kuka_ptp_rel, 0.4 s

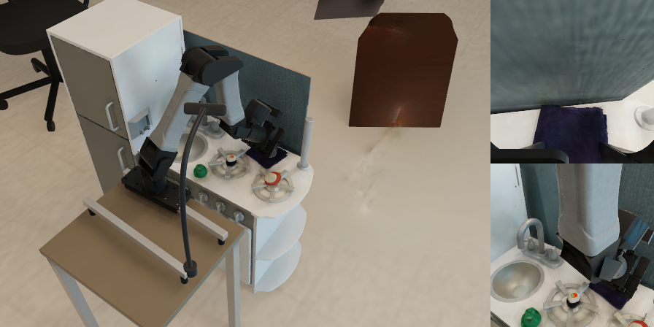R joints -20 128 44 40 -8 -7, 397 -127 31, 72 -12 -68, -17 -99 0, 73. Camera -579 -632 1077, 60 36 -71, 51 -86 0

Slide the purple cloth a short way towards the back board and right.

PTP_REL {A1 0.54, A2 -18.05, A3 -2.59, A4 -14.80, A5 0.29, A6 0.41}
